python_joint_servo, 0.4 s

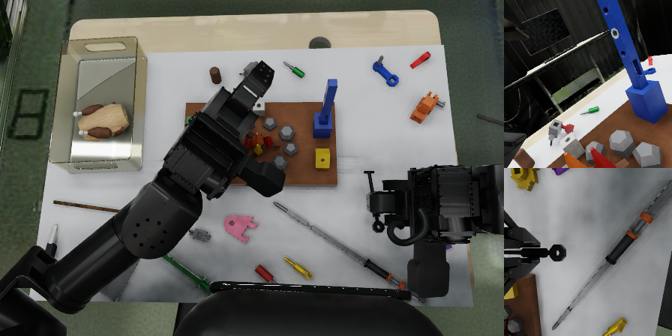R joints -31 -68 54 -132 43 -32 65, 300 -161 59, 21 26 -94, -8 97 24, 11. L joints -12 36 -43 -123 -85 12 -45, 502 52 143, 86 -37 -35, -10 55 -83, 105. Camera 137 8 821, 29 6 -96, 1 -100 -6
right.servo_j([-0.537, -1.189, 0.936, -2.312, 0.750, -0.561, 1.127])
right.gripper.move(0.011)
left.servo_j([-0.216, 0.635, -0.758, -2.150, -1.476, 0.202, -0.785])
left.gripper.move(0.105)

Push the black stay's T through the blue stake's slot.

right.servo_j([-0.409, -1.285, 0.839, -2.128, 0.625, -0.587, 0.504])
right.gripper.move(0.000)
left.servo_j([-0.320, 0.740, -0.672, -1.985, -1.122, -0.068, -0.430])
